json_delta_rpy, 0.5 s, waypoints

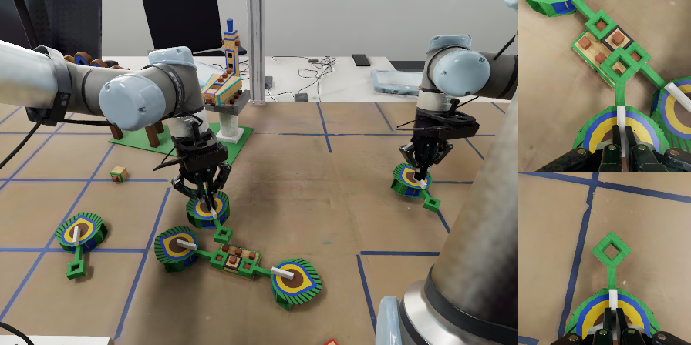R 488 -429 85, -25 -5 -97, -19 98 0, 6. L 370 89 101, -23 -14 -96, -48 88 -1, 7. Camera -67 -31 587, 74 2 -67, 2 -100 -1

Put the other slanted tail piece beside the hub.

{"right": {"position": {"x": 0.1, "y": -0.1, "z": 0.0}, "rotation": {"roll": 0.0, "pitch": -0.1, "yaw": 0.0}, "grip": 0.00}, "left": {"position": {"x": 1.0, "y": -0.5, "z": -9.0}, "grip": 0.00}}
